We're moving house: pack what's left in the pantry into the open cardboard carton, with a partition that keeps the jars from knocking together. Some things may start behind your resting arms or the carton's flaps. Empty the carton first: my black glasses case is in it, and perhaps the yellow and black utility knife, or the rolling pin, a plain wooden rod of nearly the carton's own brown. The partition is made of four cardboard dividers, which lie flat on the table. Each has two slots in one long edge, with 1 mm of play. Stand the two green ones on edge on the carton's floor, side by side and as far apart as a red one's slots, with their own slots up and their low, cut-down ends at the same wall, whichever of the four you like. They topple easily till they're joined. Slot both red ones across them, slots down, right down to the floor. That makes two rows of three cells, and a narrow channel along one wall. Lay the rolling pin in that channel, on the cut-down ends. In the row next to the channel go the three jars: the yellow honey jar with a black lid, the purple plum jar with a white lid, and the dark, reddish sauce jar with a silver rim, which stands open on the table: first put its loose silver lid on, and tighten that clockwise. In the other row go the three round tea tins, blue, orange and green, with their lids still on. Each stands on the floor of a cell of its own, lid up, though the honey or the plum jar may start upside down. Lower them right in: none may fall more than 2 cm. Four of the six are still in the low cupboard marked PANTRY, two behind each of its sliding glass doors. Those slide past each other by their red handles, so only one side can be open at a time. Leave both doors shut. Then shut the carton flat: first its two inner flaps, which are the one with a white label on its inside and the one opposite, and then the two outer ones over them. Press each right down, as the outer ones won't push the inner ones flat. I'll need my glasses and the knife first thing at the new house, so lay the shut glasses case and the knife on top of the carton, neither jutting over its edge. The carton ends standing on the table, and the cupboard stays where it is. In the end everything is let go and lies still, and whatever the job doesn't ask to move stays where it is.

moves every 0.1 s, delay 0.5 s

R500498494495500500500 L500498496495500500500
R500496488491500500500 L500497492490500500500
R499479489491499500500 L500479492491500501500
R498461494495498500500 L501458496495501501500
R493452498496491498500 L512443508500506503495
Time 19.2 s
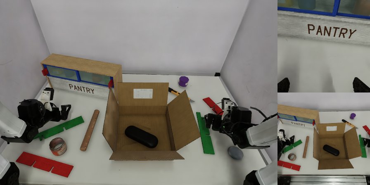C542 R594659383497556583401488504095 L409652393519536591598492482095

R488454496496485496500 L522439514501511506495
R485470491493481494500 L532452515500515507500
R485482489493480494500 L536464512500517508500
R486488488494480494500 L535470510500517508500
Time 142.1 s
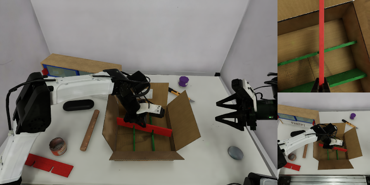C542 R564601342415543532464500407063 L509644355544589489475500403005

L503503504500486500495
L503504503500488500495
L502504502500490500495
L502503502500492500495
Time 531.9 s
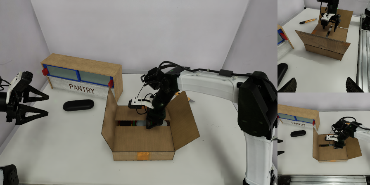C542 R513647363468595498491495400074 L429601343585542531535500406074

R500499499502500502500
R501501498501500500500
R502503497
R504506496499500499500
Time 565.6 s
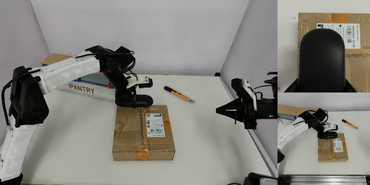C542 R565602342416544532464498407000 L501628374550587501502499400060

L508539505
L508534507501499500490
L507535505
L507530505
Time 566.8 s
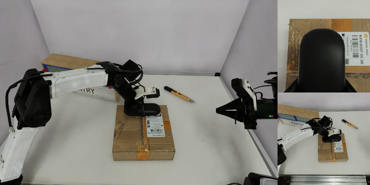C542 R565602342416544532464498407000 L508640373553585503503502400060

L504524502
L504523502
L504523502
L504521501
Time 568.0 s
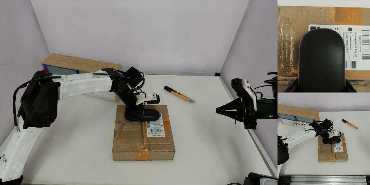C542 R565602342416544532464498407000 L508648373550587501504499400060

L498498499
L498498499
L498498499
L498498499
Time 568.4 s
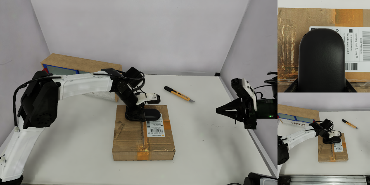C542 R565602342416544532464498407000 L509648374550586502504500400060

L498499499500500500523
L498499499500501500523
L499498499500500500520
L500496501
L500496500
L500496501
L500496500
R504500514498502497540 L498490498500500501500
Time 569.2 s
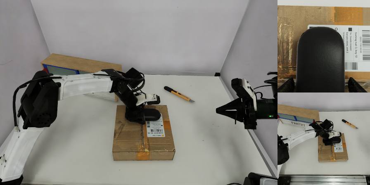C542 R565602342416544532464498407000 L508649373550587501504499400082

R508500529495504493540 L495483496499500502500
R509499532495504492540 L494481495498500503500
R510497542495505490516 L496474497
R508498542496504490511 L499468499
R507495545496504489500 L500466500
R505495534498504492500 L499475499
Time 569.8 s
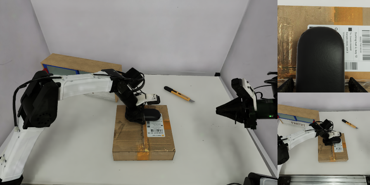C542 R565602344417545532463497407038 L508649373549587501504499400082

R505499535498504492500 L496475500500501499500
R504501537497505492500 L494474500
R504499546498504490500 L493467502501501498500
R503499537499504492500 L496469502501501497500
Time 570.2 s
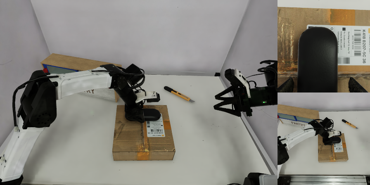C542 R568603355421553530460492409053 L507643372548588499504497400082

R502503536499504492500 L489469504501501496500
R501503536498505492500 L482470506500501495500
R500503546499505491500 L477467509499501494500
R501503537499504493500 L482473507499501494500
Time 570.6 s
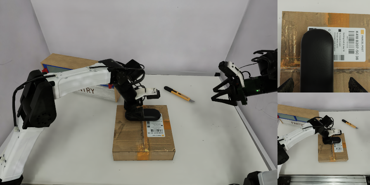C542 R569604368426560529457491410053 L506637371547588499504497400082

R501507536499505493500 L478476504498502494500
R500507537499505492500 L476479501497503494500
R498507545500505492500 L469478500496503494500
R498506536501504493500 L475482501497502495500
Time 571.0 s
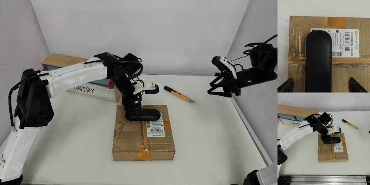C542 R570607377430565529455490411053 L504631372549587500504498400082

R498510535500505493500 L473481499497502495500
R498510536500506492500 L471482496497502494500
R495510545501506492500 L464482495496502494500
R496509536501505493500 L471485497496501494500
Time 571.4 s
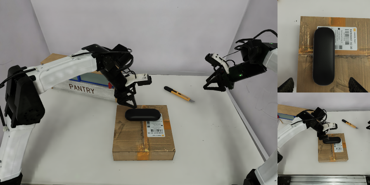C542 R570611388434570528451489413053 L497624375553585500505498400082

R496513534501505493500 L471482497497501493500
R496513534501506493500 L470484493497502492500
R494513542503506492500 L464485491496502492500
R494510534502505494500 L472486493497501493500
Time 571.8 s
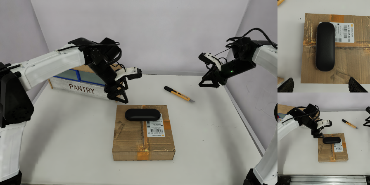C542 R570616398439574528448489415053 L489618376556583500505497400082

R494515533502505493500 L472484492498501492500
R494516534502506493500 L472486488497502491500
R492518541503507493500 L465487485496501491500
R493513533503505494500 L473488490497501492500
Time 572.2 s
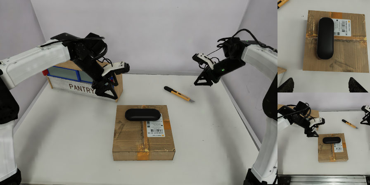C542 R568623408445579528444490417053 L477613375561580500508495400082

R493517531503506494500 L473487486498501491500
R493517531503506494500 L474488482498501490500
R491518537505506493500 L467490479497500489500
R488523537505505494500 L463486477499499487500
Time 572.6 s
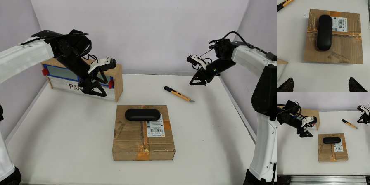C542 R567630417450582528441492419053 L467608374565576502510494401082

R488526532504505494500 L465485474500499486500
R489524529504505495500 L468487471500499486500
R491518527506505496500 L471489469500499485500
R492516525507504497500 L473491468501498484500
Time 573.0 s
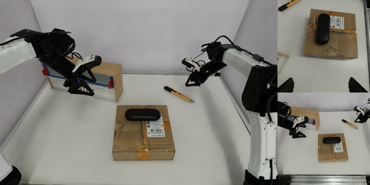C542 R565639424455584529438494422053 L456605370569572505513494401082

R492514522507503497500 L474493467501498484500
R493517515505502498500 L478495468502497484500
R494520508502502498500 L483496471503497485500
R495520503 L488498474502498486500
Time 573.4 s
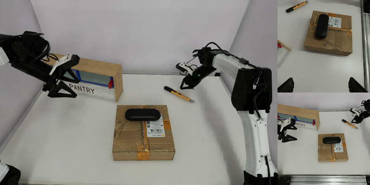C542 R563649429459587528436494423053 L445601364575565511517496402082

R496518501500501498500 L492498479501499487500
R496511503 L497497488500500489500
R495505505 L498500491498500490500
R495502505 L498502493498499492500
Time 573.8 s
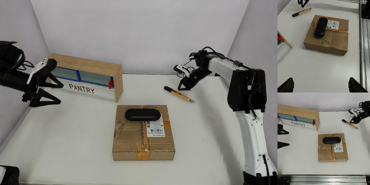C542 R562655433460586531435498424053 L435599354580556519524499403082

R495501505502501498500 L497503493498498492500
R495500505502501498500 L497503492498498493500
R495500505502501498500 L498501493498498493500
R496500504 L498501494498498493500
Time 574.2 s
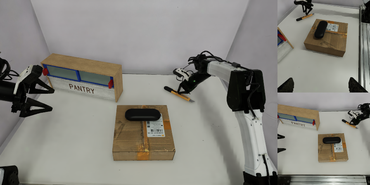C542 R562660433460587530435496424053 L431599348583550525528502404082

R497499504 L498502494498498492500
R500497504 L499501496497499493500
R502497503 L500500498497500493500
R502497502 L502499500496501494500
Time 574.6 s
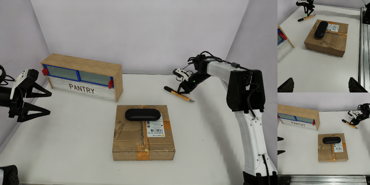C542 R561660433461587530435497424053 L430601345583547529532503405082

R501497502 L502499501496501494500
R501497502 L502499501496501494500
R501497502 L502499501496501494500
L502500501496501494500
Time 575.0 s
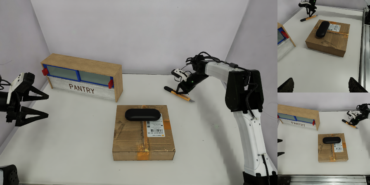C542 R560661433462587531435498424053 L429601343583546532534504406082

L501501501497501496500
L501501501498501498500
hold
hold
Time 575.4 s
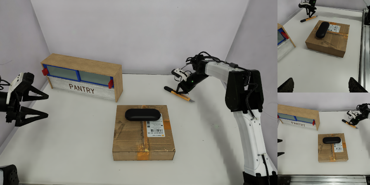C542 R560660434462587532434499424053 L429601343583545532534504406082

hold
hold
hold
R498506500501500501500
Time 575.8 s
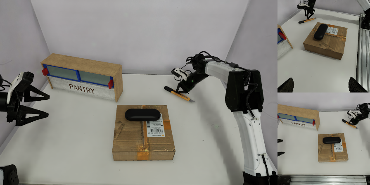C542 R560660434462587532434499424053 L429601343586542530533499406082

R497511501
R497512501
R499516498
R499519494
R499520493497500500500
R499518493
R499514496
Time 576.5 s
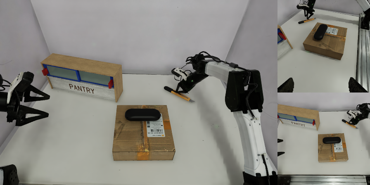C542 R560660435462586534434500424053 L429601343586542530533499406082

R499514496
R499514496
R499515495
R499514495
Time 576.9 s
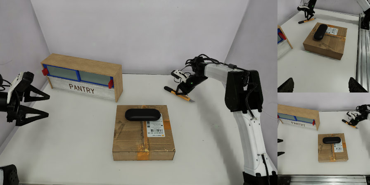C542 R560663434462587533434500425053 L429601343586542530533499406082

R499512494
R499510495
R499509495
R499509495
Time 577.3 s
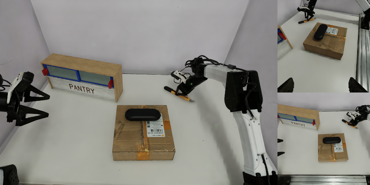C542 R560665435462586533434500425053 L429601343586542530533499406082

R499509495
R499508495
R499505497
R498501499
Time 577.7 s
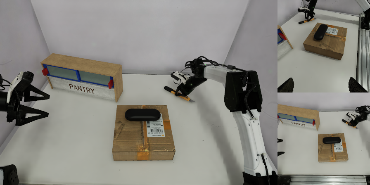C542 R560666434462586533434500425053 L429601344586542530533499406082

hold
hold
hold
hold
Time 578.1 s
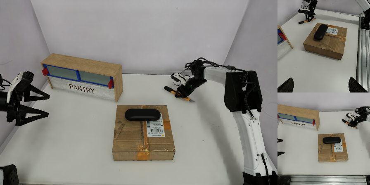C542 R561668433462587532434499425053 L429601344586542530533499406082

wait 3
R499500499499500500460
R499500499499500500460
R499500499500500500469
R500500499500500500484
R500500499500500500484
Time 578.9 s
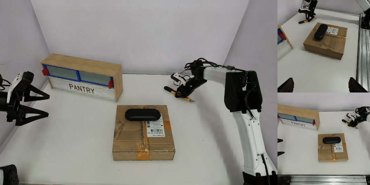C542 R561668434462587532434499425053 L429601344585542530533499406082

R500500499500500500484
hold
hold
hold
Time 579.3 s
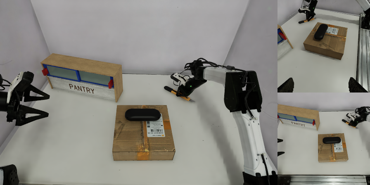C542 R560668433462587532434499425025 L429601344585542530533499406082

hold
R501487494497500499490
R502474488494500499490
R496454486495499499490
R490434486497497499490
R474424484502494500490
R477430491506495501490
R468430486509493501490
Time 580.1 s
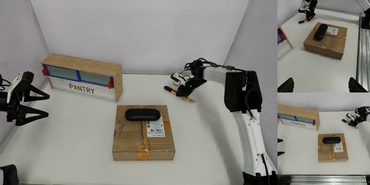C542 R560668433462587532434499425025 L429601344585542530533499406082

R468439485509492501490
R468447481508492501490
R468454477506492501490
R470459473505492501490
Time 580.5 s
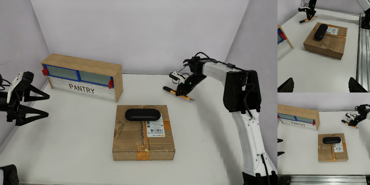C542 R556661428462590523437493423025 L429601344585542530533499406082

R471460473506492501490
R472460472506492501490
R472459472507492502490
R473459472507492502490
